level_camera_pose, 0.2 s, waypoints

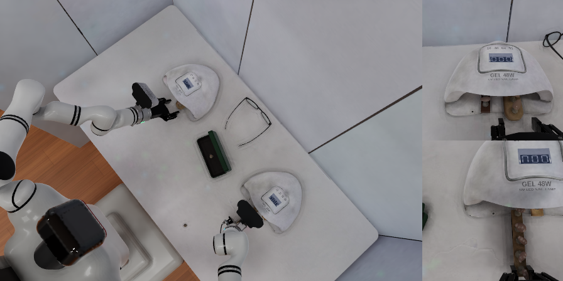R 94 1304 -53, 14 99 10, 63 -1 -78, 18. L -145 1294 383, 54 76 36, 56 -1 -83, 48. Camera 1335, 0 98 19, 100 0 0
R523826237514599510563499422018 L464823346554576536556499417048

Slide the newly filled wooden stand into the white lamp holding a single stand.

R537827249513599510563500423000 L464823346554576537557500418049
